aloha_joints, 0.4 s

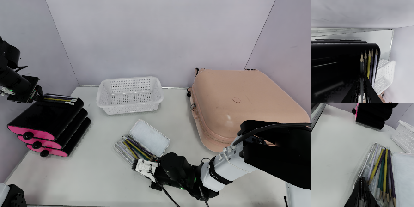R joints 71 121 45 47 5 -18, 171 52 26, 37 80 -48, 92 -24 31, 0. L joints 13 91 84 -60 3 -72, 363 479 216, 41 3 -91, 91 -10 41, 5. Camera -88 6 601, 75 0 -66, 2 -100 2
[0.233, 1.590, 1.474, -1.044, 0.060, -1.258, 0.06, 1.243, 2.104, 0.783, 0.827, 0.094, -0.318, 0.00]

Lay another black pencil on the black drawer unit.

[0.235, 1.599, 1.454, -1.011, 0.076, -1.265, 0.00, 1.243, 2.104, 0.783, 0.827, 0.094, -0.318, 0.00]
